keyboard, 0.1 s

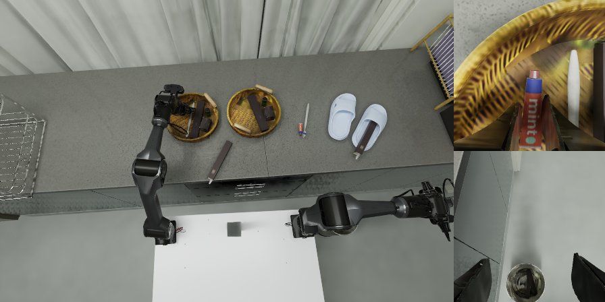R 666 844 99, 66 74 10, 15 0 -99, 60. L -237 975 548, 7 91 42, 99 0 -15, 13. Camera 1017, -3 94 33, 100 3 0

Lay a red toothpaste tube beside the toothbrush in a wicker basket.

L> f3 x6
